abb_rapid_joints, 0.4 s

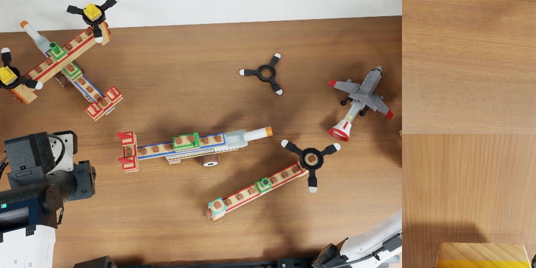R joints -49 121 86 -55 -1 40, 257 -536 37, -1 2 -100, -100 -3 1, 31. L joints 11 55 55 -65 2 5, 216 282 208, 42 5 -91, 11 -99 0, 55. Camera 30 27 893, 36 -1 -93, -5 -100 -1
T_ROB_R: MoveAbsJ [-48.6,121.4,85.8,-55.3,-0.5,40.5], vmax, fine, tool0;
T_ROB_R: g_MoveTo 30.6;
T_ROB_L: MoveAbsJ [10.8,55.3,55.0,-64.6,1.6,5.2], vmax, fine, tool0;
T_ROB_L: g_MoveTo 54.9;

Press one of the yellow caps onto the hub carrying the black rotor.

T_ROB_R: MoveAbsJ [-37.5,110.2,86.2,-63.4,-0.2,29.2], vmax, fine, tool0;
T_ROB_R: g_MoveTo 0.0;
T_ROB_L: g_MoveTo 55.6;
